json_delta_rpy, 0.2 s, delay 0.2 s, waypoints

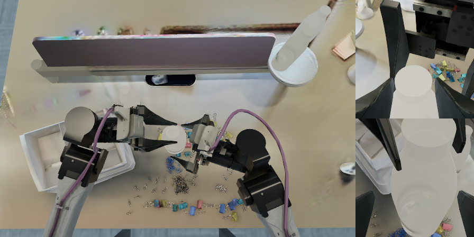R 416 -14 350, 33 92 -22, 94 -33 4, 84. L 429 5 410, 0 -100 1, -100 0 -1, 40. Camera 316 -3 1002, 24 -1 -97, 0 -100 1

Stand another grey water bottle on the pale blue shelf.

{"right": {"position": {"x": 12.5, "y": 13.3, "z": -13.8}, "rotation": {"roll": -0.9, "pitch": 1.1, "yaw": -1.0}, "grip": 0.97}, "left": {"rotation": {"roll": -0.3, "pitch": 0.2, "yaw": 0.2}, "grip": 0.27}}
